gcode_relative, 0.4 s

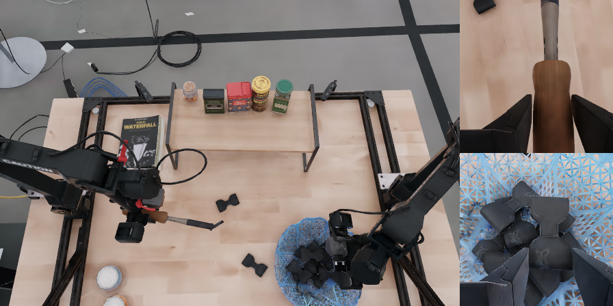R -155 -225 65, 1 55 -84, 100 0 1, 32. L -64 213 156, -15 -34 -93, -98 14 11, 30. Camera -306 22 1033, 42 0 -91, -2 -100 0

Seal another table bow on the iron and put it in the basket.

T1 G91 G1 X0.1 Y0.3 Z-13.0 A0.0 B-0.5 C-0.5 S47.7
T2 G91 G1 X0.0 Y0.0 Z0.0 A0.0 B0.0 C0.0 S0.0
